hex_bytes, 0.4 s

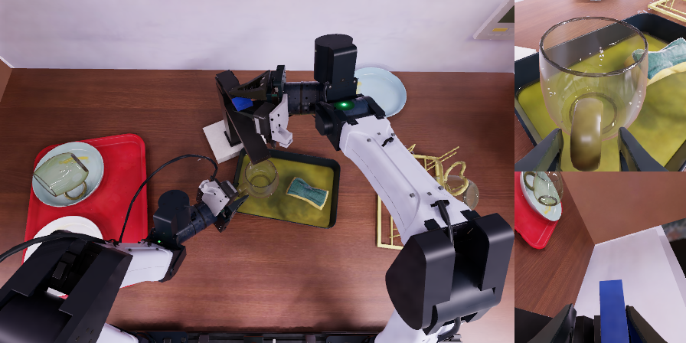R -37 434 313, -98 18 11, -13 -92 37, 29. L -45 642 192, 73 35 59, 63 0 -78, 36. Camera 707, 0 93 36, 100 0 0

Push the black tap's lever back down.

7FD69081972E7F951DB618008008008008008009F2
